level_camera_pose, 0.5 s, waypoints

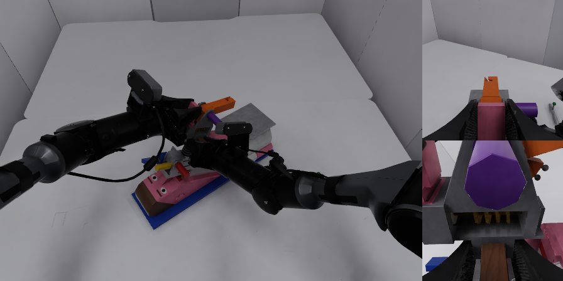R -34 510 417, -68 22 70, 70 48 53, 30. L -39 415 427, 78 22 59, 60 1 -80, 22. Camera 688, 0 77 64, 100 0 0
R491628354432522570570548553030 L490604357578522559560501420022

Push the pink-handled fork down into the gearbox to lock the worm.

R491628354432521570569548553045 L490605357578524558560501420035
